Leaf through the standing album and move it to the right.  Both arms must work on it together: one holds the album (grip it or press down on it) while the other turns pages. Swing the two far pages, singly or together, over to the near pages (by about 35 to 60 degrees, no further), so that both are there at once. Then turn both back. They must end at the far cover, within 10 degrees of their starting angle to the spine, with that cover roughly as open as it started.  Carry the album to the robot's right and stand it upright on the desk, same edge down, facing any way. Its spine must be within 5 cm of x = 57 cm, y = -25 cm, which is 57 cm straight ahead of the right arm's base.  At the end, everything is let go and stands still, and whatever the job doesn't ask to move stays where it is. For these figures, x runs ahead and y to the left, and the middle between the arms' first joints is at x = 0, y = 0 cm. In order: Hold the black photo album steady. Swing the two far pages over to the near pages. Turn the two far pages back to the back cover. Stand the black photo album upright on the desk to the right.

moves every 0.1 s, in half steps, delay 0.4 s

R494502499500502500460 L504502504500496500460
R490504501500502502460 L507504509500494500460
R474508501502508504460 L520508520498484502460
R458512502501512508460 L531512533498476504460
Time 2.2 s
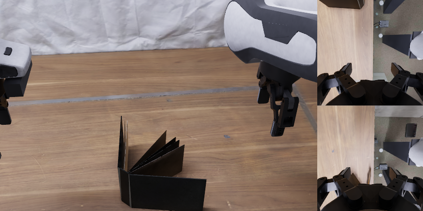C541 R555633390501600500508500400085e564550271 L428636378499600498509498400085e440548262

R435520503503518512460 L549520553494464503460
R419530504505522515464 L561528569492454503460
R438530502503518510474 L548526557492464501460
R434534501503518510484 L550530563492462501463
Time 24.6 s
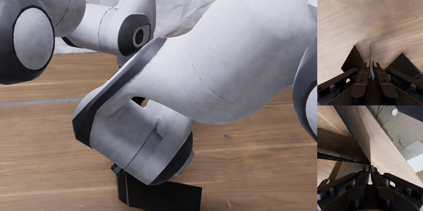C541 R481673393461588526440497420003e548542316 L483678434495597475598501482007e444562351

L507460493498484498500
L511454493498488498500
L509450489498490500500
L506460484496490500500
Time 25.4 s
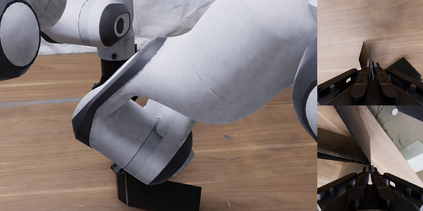C541 R481673393461588526440497420003e548542316 L476672435500597476600501501007e441559347

L494496477494486497540
L500496482496488498540
L503498486496488498536
L507512491496490498527
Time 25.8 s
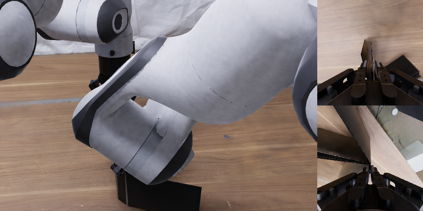C541 R481673393461588526440497420003e548542316 L475670433500597476600501502018e441557345

L511526495498490498519
L510542497498490498510
L512550499498490498500
L512548501498490498500
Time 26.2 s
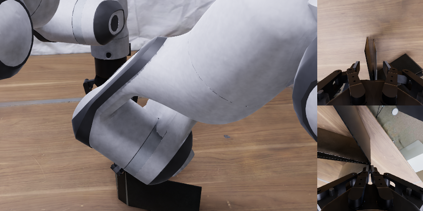C541 R481673393461588527440497420003e548542316 L473670431500597475600501504056e441556344

L514546503498492498500
L514540505498492498500
L513536507498492498500
L511532507498492498500
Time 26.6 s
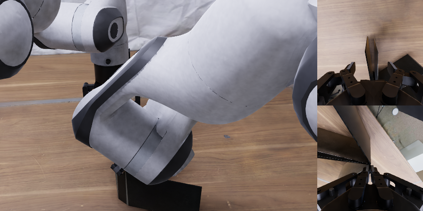C541 R481673393461588527440498420003e548542316 L473674430500597475600501505070e441556345

L511528507498492500500
L511528507498492500500
L511528507498494500500
L511526507498494500500
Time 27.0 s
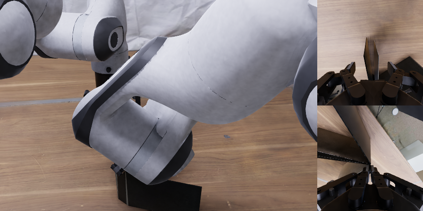C541 R481673393461588527440498420003e548542316 L473679430501597475600500505070e441558346

L511522507498494500500
L511516507498494500500
L511512507498494500500
L511510507500494500500
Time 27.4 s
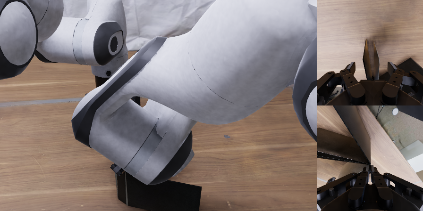C541 R481673393461588527440498420003e548542316 L473682430502597475600500506070e441559348

L511510509500494500500
L509510507498494500500
L509510507498494500500
L510510505498494502500
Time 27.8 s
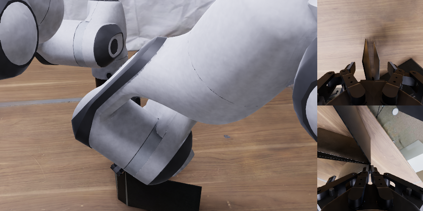C541 R481673393461588527440498420003e548542316 L473683430502597474600500506070e441559348

L510510505498494500500
L512510505498494500500
L512510505498494500500
L512510505498494500500
L512510505498494500500
L512510505498494500500
L512508505498494500500
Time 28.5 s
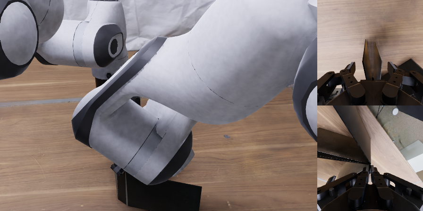C541 R481673393461588527440498420003e548542316 L473683430502597475600500506070e441559348

L511506507
L509502509
L507498509
L505498509
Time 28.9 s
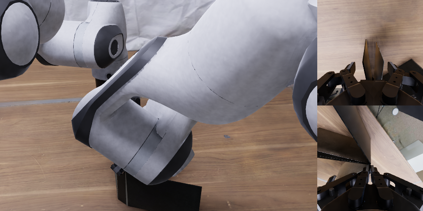C541 R481673393461588527440498420003e548542316 L473683430502597474600500506070e441559349

L505498509
L505498509
L505498509
L505498509
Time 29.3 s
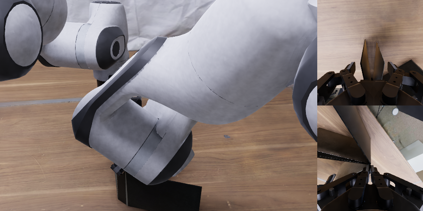C541 R481673393461588527440498420003e548542316 L474684429502597474600500507070e441560349

L505498507
L505498507
L504500502
hold
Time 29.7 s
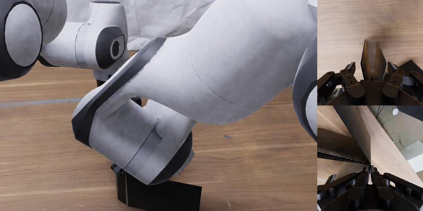C541 R481673393461588527440498420003e548542316 L474684430502597474600500507070e441560349

hold
hold
hold
L504498500500502500460
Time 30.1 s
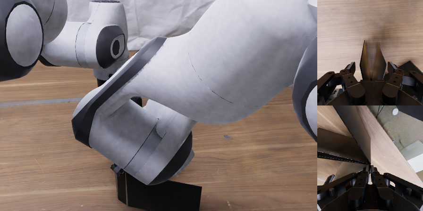C541 R481673393461588527440498420003e548542316 L474684430502597474600500508070e442560349

L506498501500504500460
L510498499500508500460
L512498499500512502460
L512498499498516502460
L512498499498518502469
L506498499498520502477
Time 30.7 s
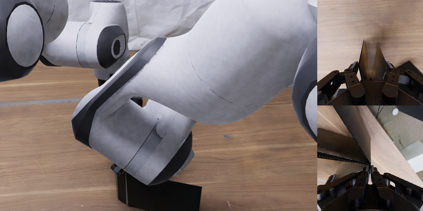C541 R481673393461588527440498420003e548542316 L475684431502597474600500508054e442560350

L500498500498518502486
R498496500500500500515 L494498499500516502486
R498494500500500500515 L490498499500514504491
R502468500500500500514 L488498499500512504493
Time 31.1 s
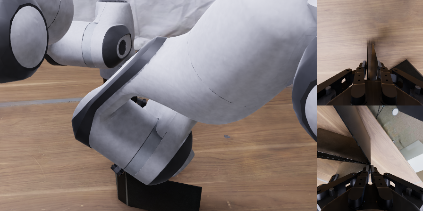C541 R481673393461588527440498420003e548542316 L478684431502597474600499505018e443561350

R500442498500498500505 L490498499500510504500
R524424496498496498500 L490492499500508504500
R551414489494492495500 L490488499500508504500
R576414482493490491500 L490482499500508504496
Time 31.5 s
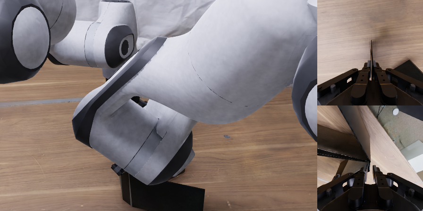C541 R481673393461588527440498420014e548542316 L479684431502597474600499501004e443561350

R573432479495492491500 L490482499500508504496
R581448476495492487500 L488476497500508504496
R581464474495490485500 L488472495500508504496
R581474476495490485500 L489468493500510504496
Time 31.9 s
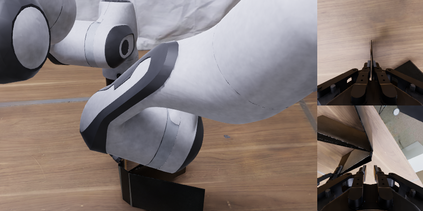C541 R482664396461589525444499417018e553541308 L479684431502597474600499501004e443561350

R578480482495490487500 L489466491500510504496
R570484483495490487500 L489468491500508504496
R554490483495492489500 L489472489500508504496
R546494485497494490500 L487476489498508504496
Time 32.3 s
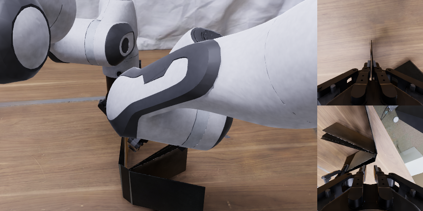C541 R491655395463590522449500414018e560542295 L480683432502597475600499501004e443561350

R542498484497494492500 L487478489498508504496
R544502486497494492500 L489480489498508502496
R544502486497494492500 L489480491500508502496
R544502486497494492500e493510467 L489478489500508502496
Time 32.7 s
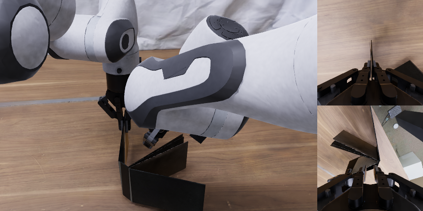C541 R498652395465592520452501412018e562543289 L480681432501597475600499501004e444560349

R544500486495492491500e491510467 L489478489500508502496
R542500486497494490500 L489478489500508502496
R531500487497496492500 L489480489498508502496
R524502486497496492500 L489482489498508502496
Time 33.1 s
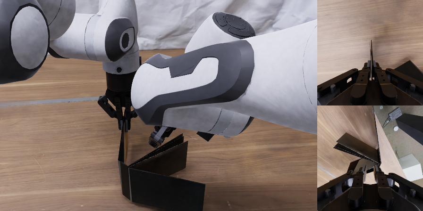C541 R501652395466592519454502411018e563544287 L479680432501597475600499501004e444560349

R520504486497498492500 L489484489498508502496
R520504486497498492500 L491488491500506502496
R520504486497498494500 L491490491500506502496
R518504486497498494500 L491490491500506502496
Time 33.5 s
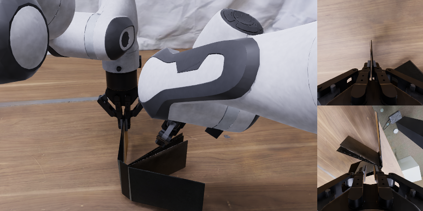C541 R504651395467593518456502410018e562544285 L479679432501597475600499500004e444560349

R517504488497498494500 L491490491500506502496
R517504488497498494500 L491490491500506502496
R517504488497500494500 L491490491500506502496
R517504488497500494500 L491492493
R517504488497500494500 L491494493
R517504488497500494500 L490498495
R517504488497500494500 L492502495
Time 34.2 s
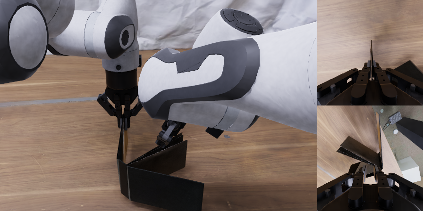C541 R504651395467593518457502410018e562544285 L479678431501597475600499499004e443559348

R517502490499500494500 L492504495
R513502491 L492504495
R507500493 L492502495
R503502494 L492502497
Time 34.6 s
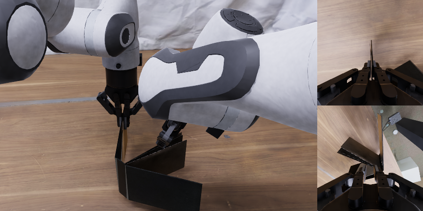C541 R504652394468593517457502410018e562544284 L479677431500597475600500498004e444559348

R502502496 L494502497
R502502496 L496502498
R502502498 L496502498
hold
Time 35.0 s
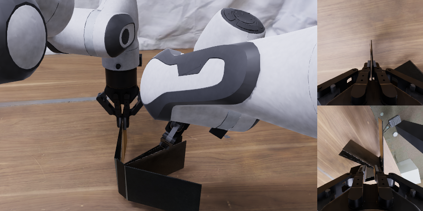C541 R506652394469594517458502409018e561545283 L479677431499597474600500497004e443559347

hold
hold
hold
hold
hold
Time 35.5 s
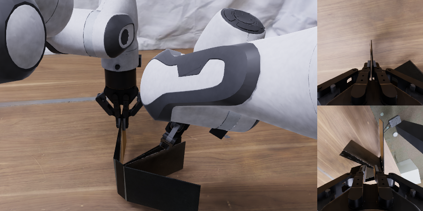C541 R506652394469594517458502409018e561545283 L478678430499597474600500497004e443559347

hold
hold
hold
R508498499500498500500 L504500504
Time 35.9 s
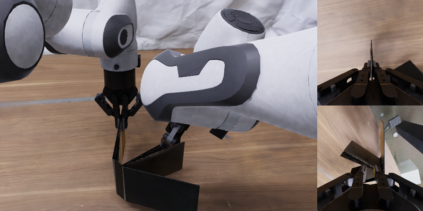C541 R506652393470594517458503409018e561545283 L478678430499597474600500497004e443559347

R516498500498496498500 L505500507500496500496
R540494500499490494500 L511500511500492500496
R560490500499486492500 L516500516500488500496
R580486502497480490500 L522502522500482498496
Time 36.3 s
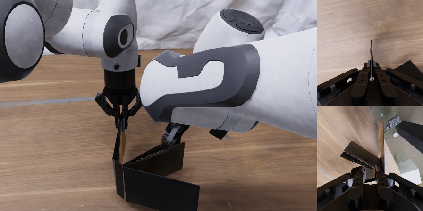C541 R506652393470594517457502410018e561545283 L478678430499597474600500497004e443559347

R592482503497476490500 L529502529500476498496
R590482503497474490500 L533504532500474496496
R590482505499474490500 L542506537499470494496
R588480505497472490500 L548510541499468494496
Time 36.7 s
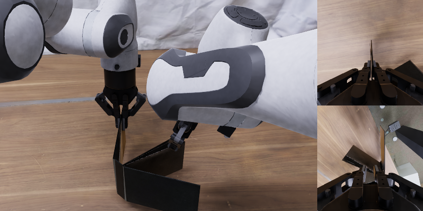C541 R512652393474595514460503408018e561546281 L478677430499597474600500498004e443559347

R582480506497472490500 L552510542499468494496
R584480507497472490500 L556512546499464494496
R586478509497472490500 L559512548499462494496
R582480508497472492500 L558512546496462496496
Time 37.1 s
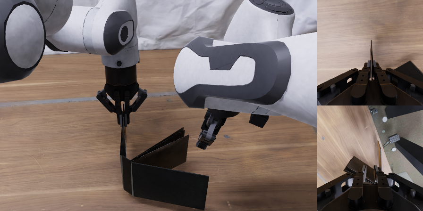C541 R524650393479597511468503405018e561547277 L479676433501597476600501505004e443559348

R584480509497472490500 L555512548496462496496
R588480509497470490500 L555512550496462496496
R583480511495472489500 L553512550496464496496
R585480511495472491500 L555510552496460498496
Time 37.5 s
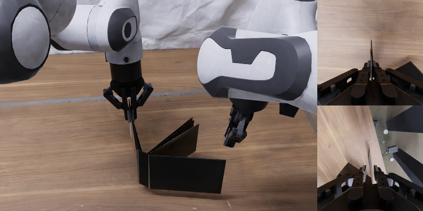C541 R540648392486599507480504402018e560548275 L484676437506597477598499520004e444561350

R587480511495472491500 L559510554496456498496
R569484511497474494500 L553510548496462498496
R563488511495476493500 L557512552496460498496
R557490512494478495500 L559512556496458498496
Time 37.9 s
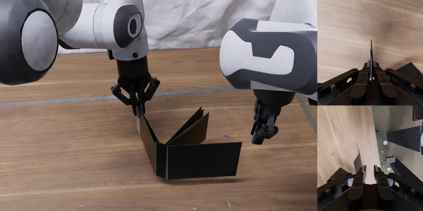C541 R552647392493600504489503401018e559548275 L489676442509597478594498533004e445564353

R547492513494480495500 L564512561496452498496
R537494514496484500500 L568512565496450496496
R521496514496486502500 L572512566496448496496
R511500513496490504500 L571512568496448496496
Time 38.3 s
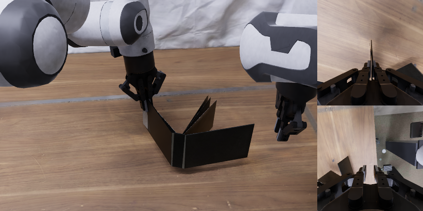C541 R565644392499600502500502400018e559548275 L494676448513597481587498550004e447568356

R505500513498490504500 L568514563498452498496
R503500514498492504500 L564516561498456498496
R503500514498492504500 L557524552496462498496
R503500514498492504500 L548530545496468496496
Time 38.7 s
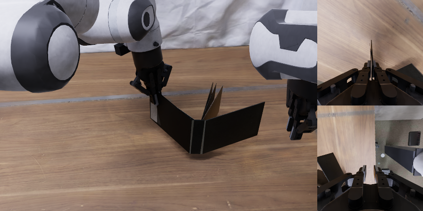C541 R570643392502600501504501400018e558548276 L501676454517597484574498567004e450572359

R503500514498492504500 L538532536496476496496
R503500514498492504500 L533532530496482498496
R503500514498492504500 L530530523496486498496
R503500514498492504500 L528528521496488498496
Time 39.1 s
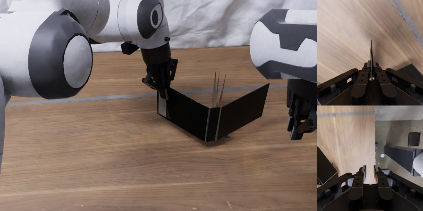C541 R570643392502600501505501400018e558548276 L506677460520597487562498578004e453576362

R501502512498494504500 L528526517496488498496
R499502510 L527526515496490498496
R495502506 L525528515496490498496
R494500503 L523522512496492498496
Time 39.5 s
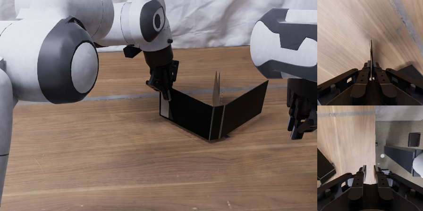C541 R570643392502600501506501400018e558547276 L508680463521597487556499583004e454581364

R494500501 L523518512496492498496
R494498499 L523512512498492498496
R494500499 L523508510498492498496
R494500499 L523508510498492498496
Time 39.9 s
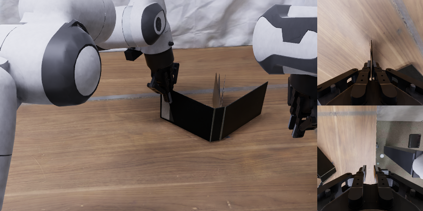C541 R571643393501600500508500400018e559546279 L509683463521597487555500583004e455582365

R494500499 L523508510498492498496
R494500499 L521508510498492498496
R494500499 L521508510498492498496
R492500499 L521508510496494498496
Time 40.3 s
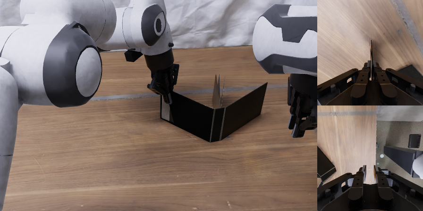C541 R571643394501600500508500400018e559546279 L509684464521597487555500583004e455583366

R492500499 L523508508496494498496
R492500499 L523508508496494498496
R494500499 L521510506496494498496
R494500499 L521510506496494498496
R494500499 L521510506496494498496
R494500499 L521508506496494498496
R494500499 L521508506496494498496
R496500500 L521508506496494498496
L521508506496494498496
L521508506496494498496
L519508506496494500496
L514506505
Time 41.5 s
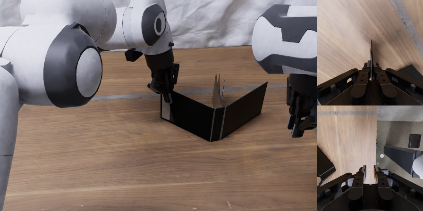C541 R571643394501600500509500400018e559546279 L509684464521597487555499584004e455584366

L508506503
L502504502
L500506500
L500506500
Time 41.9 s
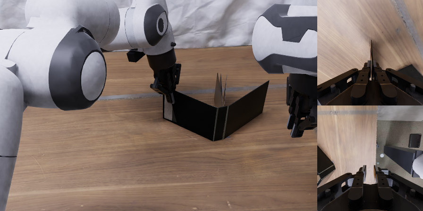C541 R571643394501600500509500400018e559546279 L511684464522597486553500585004e456585366

L500506500
R499498508500498500522 L500504500
R500498516500496500522 L500504500
R502498542500490500519 L500504500
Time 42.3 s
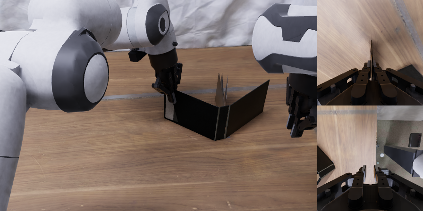C541 R570643394501600500509500400018e559546279 L512684465522597486553500585004e457586367

R505498567500486500510 L500504500
R509502591500480500500 L500504500
R511508610500478500500 L500504500
R512512616498478500500 L500504500
